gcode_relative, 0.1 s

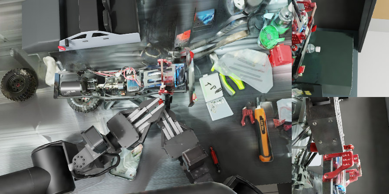R 282 -30 97, 92 38 -9, 38 -92 -5, 6. L 287 -21 162, 53 -84 6, -85 -53 9, 11. Camera 144 -24 852, 24 4 -97, -10 -99 -7

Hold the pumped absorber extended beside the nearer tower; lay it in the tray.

T1 G91 G1 X-0.5 Y0.2 Z0.1 A0.0 B0.0 C0.0 S0.0
T2 G91 G1 X0.0 Y0.0 Z0.0 A0.0 B0.0 C0.0 S0.0
